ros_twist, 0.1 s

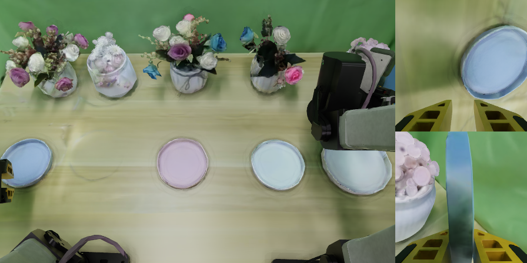R 347 -361 105, 47 -83 -30, -70 -56 45, 15. L 145 373 66, 25 3 -97, 95 17 26, 19. Camera -5 -4 575, 47 3 -88, 3 -100 -1

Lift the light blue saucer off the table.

right_twist: {linear: {x: 0.045, y: -0.011, z: -0.056}, angular: {x: 0.10, y: 0.01, z: 0.13}}
right_gripper: {position: 0.000}
left_twist: {linear: {x: 0.017, y: 0.008, z: -0.098}, angular: {x: 0.00, y: 0.00, z: 0.00}}
left_gripper: {position: 0.020}
